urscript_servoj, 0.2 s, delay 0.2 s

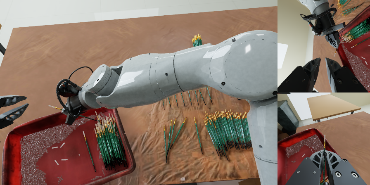R joints -152 93 144 -88 129 11 2, 400 258 177, 18 70 -69, 94 -33 -9, 4. L joints 142 -24 -162 -116 -20 -16 -64, 377 337 296, 64 -54 -55, -63 4 -77, 13. Camera 97 47 751, 51 -7 -86, -14 -99 0
servoj([-2.6608, 1.6218, 2.5063, -1.5420, 2.2594, 0.1891, 0.0282]) # right
rq_move(243) # right
servoj([2.4807, -0.4184, -2.8271, -2.0194, -0.3547, -0.2710, -1.1150]) # left
rq_move(212) # left

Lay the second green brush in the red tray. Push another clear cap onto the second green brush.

servoj([-2.8111, 1.7928, 2.5303, -1.5677, 2.6431, -0.1040, -0.3892]) # right
rq_move(255) # right
rq_move(213) # left
